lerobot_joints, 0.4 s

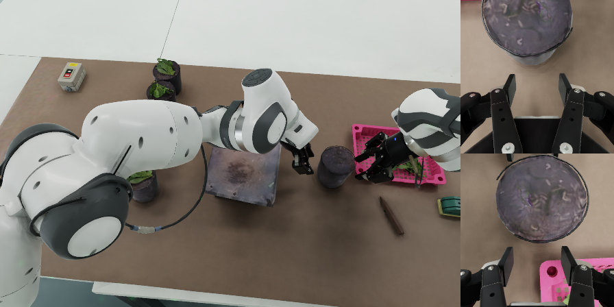R joints -22 -1 22 -137 42 130 -114, 489 -303 72, 3 50 -87, 100 -8 -2, 56. L joints -39 31 -12 -95 -28 141 69, 494 -167 71, -6 -48 -87, -100 8 2, 56. Camera -10 5 864, 54 6 -84, 9 -100 -1
{"right_j1.pos": -21.5, "right_j2.pos": -1.3, "right_j3.pos": 21.7, "right_j4.pos": -136.9, "right_j5.pos": 42.2, "right_j6.pos": 130.2, "right_j7.pos": -113.6, "right_grip.pos": 64, "left_j1.pos": -39.5, "left_j2.pos": 31.0, "left_j3.pos": -11.6, "left_j4.pos": -94.6, "left_j5.pos": -27.7, "left_j6.pos": 141.4, "left_j7.pos": 69.1, "left_grip.pos": 63}

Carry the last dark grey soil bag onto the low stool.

{"right_j1.pos": -19.1, "right_j2.pos": 0.5, "right_j3.pos": 24.0, "right_j4.pos": -137.7, "right_j5.pos": 44.5, "right_j6.pos": 135.5, "right_j7.pos": -112.8, "right_grip.pos": 64, "left_j1.pos": -42.5, "left_j2.pos": 37.7, "left_j3.pos": -11.2, "left_j4.pos": -87.2, "left_j5.pos": -25.6, "left_j6.pos": 142.8, "left_j7.pos": 66.6, "left_grip.pos": 64}
